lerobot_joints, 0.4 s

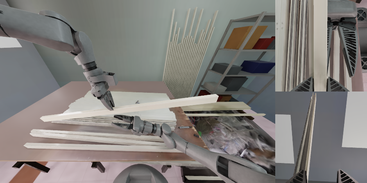R joints -36 -34 -57 -87 -134 -36 -49, 360 167 243, 4 95 31, -100 5 -2, 43. L joints -104 59 143 -127 -54 42 -62, 396 183 318, -1 -20 -98, -100 5 -1, 18. Base. Camera 52 26 652, 84 0 -54, 0 -100 0
{"right_j1.pos": -35.6, "right_j2.pos": -34.4, "right_j3.pos": -57.4, "right_j4.pos": -86.8, "right_j5.pos": -133.8, "right_j6.pos": -35.6, "right_j7.pos": -48.6, "right_grip.pos": 36, "left_j1.pos": -104.0, "left_j2.pos": 58.7, "left_j3.pos": 143.2, "left_j4.pos": -127.1, "left_j5.pos": -54.0, "left_j6.pos": 42.4, "left_j7.pos": -62.2, "left_grip.pos": 15, "forward.pos": 0.0, "left.pos": 0.0, "turn_left.pos": 0.0}

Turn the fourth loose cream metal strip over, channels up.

{"right_j1.pos": -32.9, "right_j2.pos": -33.3, "right_j3.pos": -59.7, "right_j4.pos": -84.7, "right_j5.pos": -132.1, "right_j6.pos": -35.8, "right_j7.pos": -48.7, "right_grip.pos": 37, "left_j1.pos": -105.9, "left_j2.pos": 57.2, "left_j3.pos": 145.1, "left_j4.pos": -127.1, "left_j5.pos": -55.9, "left_j6.pos": 41.6, "left_j7.pos": -61.0, "left_grip.pos": 0, "forward.pos": 0.0, "left.pos": 0.0, "turn_left.pos": 0.0}
